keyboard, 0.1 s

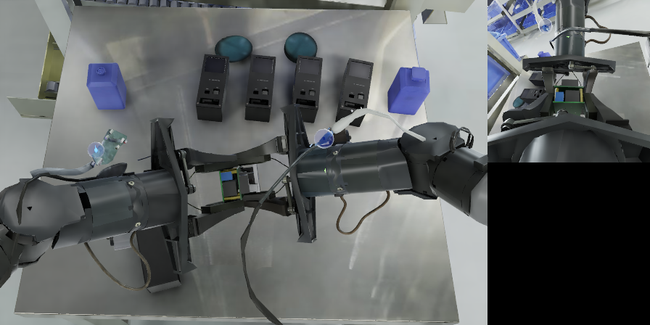R 13 584 241, -88 46 9, -14 -43 89, 34. L -9 537 214, 80 48 36, 16 42 -90, 34. Camera 712, 2 91 41, 100 -2 0

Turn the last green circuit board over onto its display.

R> x34 L> x34
